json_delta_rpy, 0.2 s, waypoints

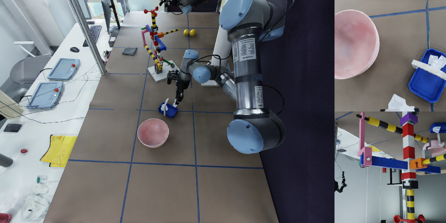R 446 -220 479, 47 86 -22, -88 48 1, 44. L 335 452 195, 22 23 -95, 5 -97 -23, 40. Camera 360 1117 1016, 3 -58 -82, -100 -4 -2

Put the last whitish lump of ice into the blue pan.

{"right": {"position": {"x": -0.1, "y": -0.2, "z": 0.2}, "rotation": {"roll": 0.0, "pitch": 0.0, "yaw": -0.1}, "grip": 0.51}, "left": {"position": {"x": 4.5, "y": -6.6, "z": -18.3}, "rotation": {"roll": 1.0, "pitch": 0.6, "yaw": -3.5}, "grip": 0.00}}
